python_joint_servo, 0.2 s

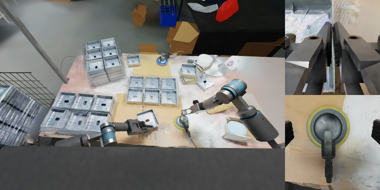R joints 131 -56 -128 -98 44 96 26, 418 -302 154, 26 4 -96, 18 -98 0, 91. L joints -92 -82 158 -90 -7 38 3, 351 -54 71, 25 -66 -71, -94 -35 0, 3. Torso joints 148. Base. Camera 56 0 905, 56 1 -83, 1 -100 0
right.servo_j([2.286, -0.983, -2.235, -1.704, 0.769, 1.680, 0.457])
right.gripper.move(0.091)
left.servo_j([-1.608, -1.423, 2.757, -1.567, -0.130, 0.664, 0.058])
left.gripper.move(0.003)
torso.move(0.148)
base.move(0.000, 0.000, 0.000)

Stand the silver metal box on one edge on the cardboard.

right.gripper.move(0.093)
left.servo_j([-1.664, -1.415, 2.709, -1.607, -0.253, 0.729, 0.120])
left.gripper.move(0.000)
